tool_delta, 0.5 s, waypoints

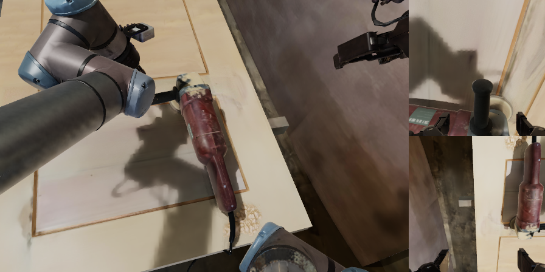R 315 331 381, -10 88 47, -98 1 -22, 88. L -75 596 503, 39 91 17, -41 0 91, 88. Camera 753, 10 85 52, 99 -12 0

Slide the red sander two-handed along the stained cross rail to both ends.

R575605620496506495500 L498499504501500501500
